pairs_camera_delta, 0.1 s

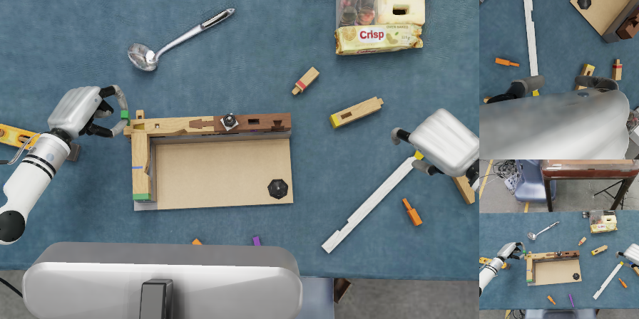R 311 -13 936, -28 16 94, -66 -74 -7, 43, tips 3 94 124, -9 131 148, -17 78 93, -35 75 87, -51 83 81. L -223 -85 989, 81 8 58, 1 -99 13, 13, tips -3 92 114, 19 109 147, 18 81 75, 34 84 73, 51 87 68. Camera 1136, 0 -15 -99

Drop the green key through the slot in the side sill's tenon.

R: position x=+0 y=+0 z=+0 rotation rx=+0.0 ry=+0.1 rz=+0.0 grip=-1 thumb thumb_x=+0 thumb_y=+0 thumb_z=+0 index index_x=+0 index_y=+1 index_z=+0 middle middle_x=+0 middle_y=+0 middle_z=+0 ring ring_x=+0 ring_y=+0 ring_z=+0 little little_x=+0 little_y=+0 little_z=+0 | L: position x=+4 y=-8 z=+6 rotation rx=-0.5 ry=+2.3 rz=-1.9 grip=-13 thumb thumb_x=+0 thumb_y=+0 thumb_z=+0 index index_x=+0 index_y=+1 index_z=+0 middle middle_x=+0 middle_y=+0 middle_z=+0 ring ring_x=+0 ring_y=+0 ring_z=+0 little little_x=+0 little_y=+0 little_z=+0
